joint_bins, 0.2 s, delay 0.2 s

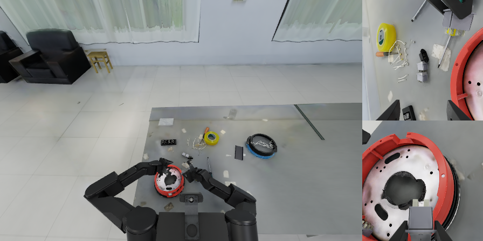R joints -31 24 56 -119 -54 -30 59, 362 26 136, 35 67 -66, 64 -68 -36, 24. L joints 54 -56 -66 115 3 -36 -11, 405 126 187, 43 -69 -58, -58 28 -76, 43. Camera -91 21 1158, 69 3 -72, 2 -100 -2

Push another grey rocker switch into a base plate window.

161 111 170 140 233 103 138 0 155 163 109 73 113 90 153 113
